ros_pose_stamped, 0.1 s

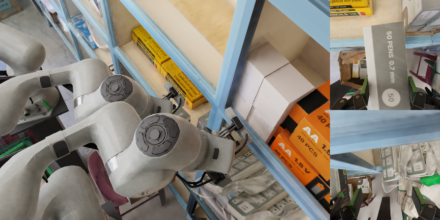R 349 -355 276, 46 0 -89, 0 -100 -1, 88. L 304 -143 113, 32 3 -95, 12 -99 0, 69. Camera 98 -555 1050, 24 43 -87, 87 -49 0
right_pose: {position: {x: 0.3491, y: -0.3548, z: 0.2755}, orientation: {x: -0.971, y: 0.001, z: -0.238, w: 0.002}}
right_gripper: {position: 0.0875}
left_pose: {position: {x: 0.3041, y: -0.1429, z: 0.1125}, orientation: {x: -0.985, y: -0.057, z: -0.162, w: 0.008}}
left_gripper: {position: 0.0690}

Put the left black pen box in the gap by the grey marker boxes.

left_pose: {position: {x: 0.3484, y: -0.1403, z: 0.1047}, orientation: {x: -0.985, y: -0.038, z: -0.168, w: 0.016}}
left_gripper: {position: 0.0295}
